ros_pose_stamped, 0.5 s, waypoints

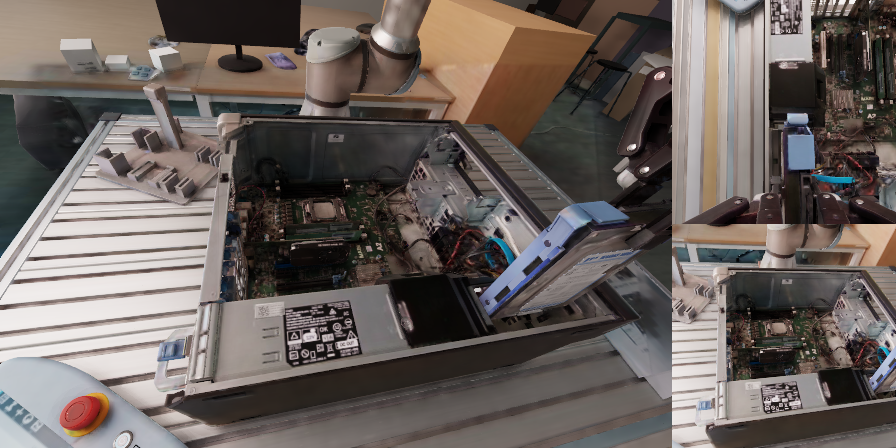R 609 104 291, 3 -9 -100, -100 2 -3, 22. Camera 693 -158 410, -63 23 -75, 20 97 13
pose: {position: {x: 0.6093, y: 0.1042, z: 0.2910}, orientation: {x: 0.699, y: -0.713, z: 0.043, w: 0.024}}
gripper: {position: 0.0221}

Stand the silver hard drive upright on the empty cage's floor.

pose: {position: {x: 0.6104, y: 0.1123, z: 0.2143}, orientation: {x: 0.698, y: -0.712, z: 0.062, w: 0.045}}
gripper: {position: 0.0004}
